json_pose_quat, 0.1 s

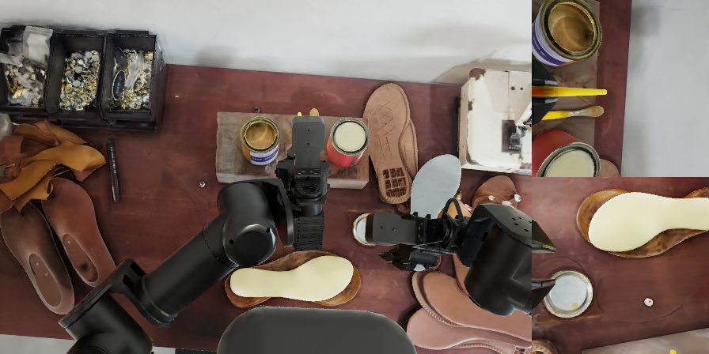R 295 -184 78, 1 34 -94, 100 -4 0, 25. L 438 -5 154, 67 4 -74, 6 -100 0, 9. Camera 153 36 1114, 24 2 -97, 7 -100 0
{"right": {"position": [0.295, -0.184, 0.078], "rotation": [0.120, -0.711, -0.682, -0.123], "gripper": 0.025}, "left": {"position": [0.438, -0.005, 0.154], "rotation": [0.012, -0.933, -0.028, -0.359], "gripper": 0.009}}

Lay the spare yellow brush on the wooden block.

{"right": {"rotation": [0.120, -0.710, -0.683, -0.123], "gripper": 0.026}, "left": {"position": [0.455, -0.011, 0.115], "rotation": [0.018, -0.934, -0.027, -0.356], "gripper": 0.000}}
